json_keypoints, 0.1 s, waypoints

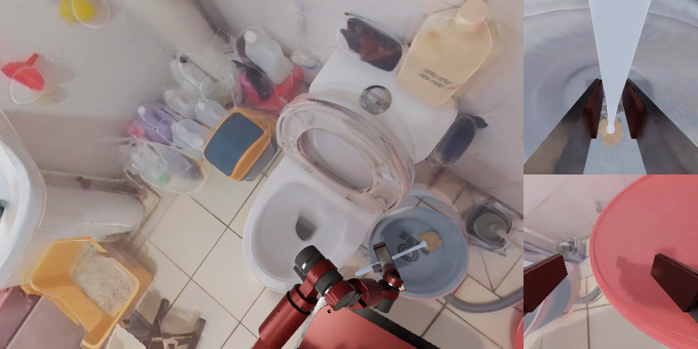R 388 -423 270, 78 0 -62, -32 -86 -40, 92. L 451 117 137, 8 -4 -100, 65 76 2, 20. Camera 535 352 1466, -1 26 -97, 46 -86 -23
{"right": {"points": [294.4, -422.3, 344.2, 406.3, -374.8, 291.9, 370.4, -470.5, 247.2]}, "left": {"points": [441.4, 122.5, 256.5, 463.6, 132.4, 137.3, 437.6, 101.9, 136.6]}}

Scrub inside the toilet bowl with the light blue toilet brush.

{"right": {"points": [294.4, -422.3, 344.1, 406.3, -374.8, 291.9, 370.4, -470.5, 247.2]}, "left": {"points": [441.0, 123.3, 256.1, 456.5, 125.1, 136.7, 443.4, 109.9, 136.5]}}
